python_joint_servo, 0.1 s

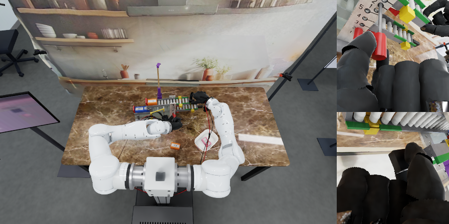R joints -55 -58 64 -62 -29 -32 19, 598 -177 189, -7 88 -48, -100 -8 -1, 10, tips 17 -133 202, 20 -152 185, -24 -127 100, -12 -128 91, 9 -120 81. L joints 31 -62 2 -102 132 -30 -8, 469 -61 161, 89 13 -45, 1 -97 -26, 14, tips -16 131 201, -10 148 189, -28 125 101, -16 123 93, 2 118 87. Camera -164 -33 1264, 53 1 -85, 3 -100 0
right.servo_j([-0.959, -1.013, 1.118, -1.084, -0.514, -0.560, 0.323])
right.gripper.move(0.010)
right.move_thumb(0.017, -0.133, 0.202)
right.move_index(0.020, -0.152, 0.185)
right.move_middle(-0.024, -0.127, 0.100)
right.move_ring(-0.012, -0.128, 0.091)
right.move_little(0.009, -0.120, 0.081)
left.servo_j([0.533, -1.074, 0.035, -1.774, 2.305, -0.530, -0.140])
left.gripper.move(0.014)
left.move_thumb(-0.016, 0.131, 0.201)
left.move_index(-0.010, 0.148, 0.189)
left.move_middle(-0.028, 0.125, 0.101)
left.move_ring(-0.016, 0.123, 0.093)
left.move_little(0.002, 0.118, 0.087)

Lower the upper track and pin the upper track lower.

right.gripper.move(0.000)
right.move_thumb(0.017, -0.134, 0.202)
left.servo_j([0.523, -1.080, 0.032, -1.750, 2.305, -0.521, -0.120])
left.gripper.move(0.000)
left.move_thumb(-0.017, 0.131, 0.201)
left.move_index(-0.010, 0.148, 0.190)
left.move_little(0.002, 0.118, 0.086)
